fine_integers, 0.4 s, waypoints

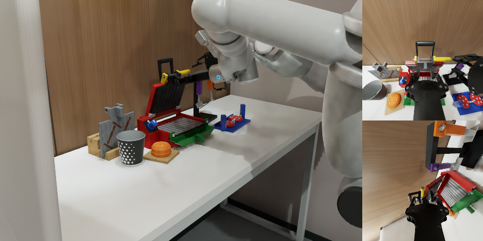R 620 -68 234, 87 27 -42, -40 -11 -91, 30. L 607 34 214, 96 0 -29, 0 -100 1, 36. Camera -152 909 467, 62 -71 -32, -75 -66 0
62020,-6848,23411,-16740,12544,-7910,2971,60703,3425,21407,25227,77,18660,3596

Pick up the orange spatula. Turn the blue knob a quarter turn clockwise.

61012,-10255,20440,-20241,9913,-9202,3036,58816,4819,20425,25624,588,17867,3598
